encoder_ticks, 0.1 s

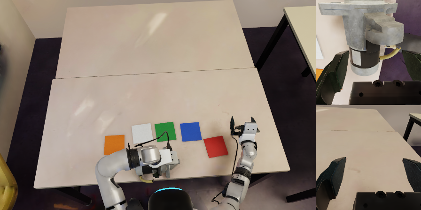R joints -36 -36 -21 50 14 -4 24, 429 -362 101, 99 -9 -11, -8 -100 3, 82. L joints -105 39 -77 -10 -86 85 -17, 235 42 107, 6 -1 -100, -99 -10 -5, 76. Camera -18 41 1085, 48 -2 -88, -5 -100 0
1643,1642,1810,2622,2212,2007,2316,82,853,2487,1172,1937,1073,3016,1859,76

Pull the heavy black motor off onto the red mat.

1643,1642,1810,2622,2212,2007,2316,82,821,2496,1076,1958,1222,2954,1672,76
